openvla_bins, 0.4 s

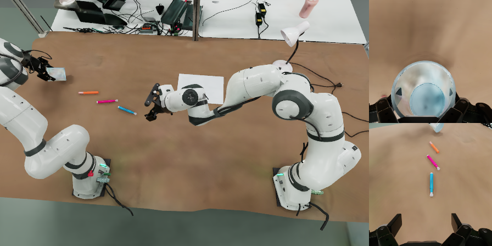R -183 -73 1132, -61 8 79, 38 -85 38, 88. L -825 -307 1354, 39 26 88, -33 -86 40, 86. Camera 1169, -1 -41 -91

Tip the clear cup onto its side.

128 128 128 128 128 128 255 129 136 140 146 179 104 211
